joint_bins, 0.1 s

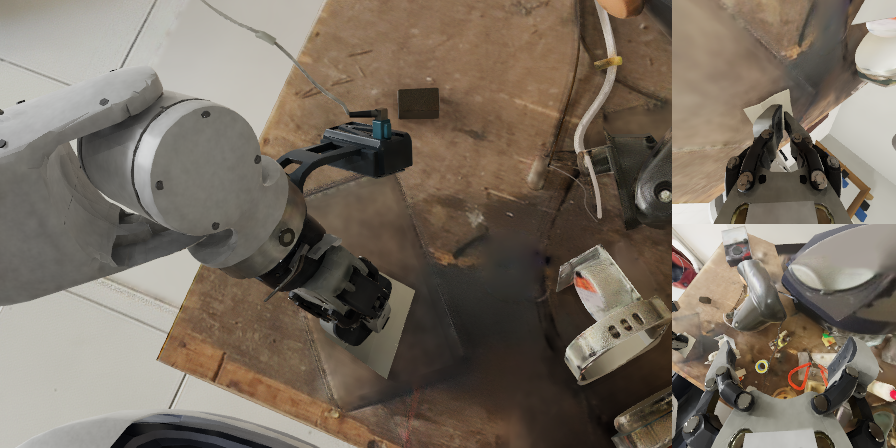R joints -97 -35 122 -107 -18 -24 71, 453 -433 223, 73 33 -59, 40 -92 -1, 126. L joints 62 -79 -35 -91 18 37 -66, 310 -95 10, -9 -58 -81, -14 -80 58, 0. Camera 206 -143 705, 23 15 -96, 33 -94 -7

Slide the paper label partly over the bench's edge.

128 128 128 128 128 128 128 255 130 131 125 127 126 128 128 0
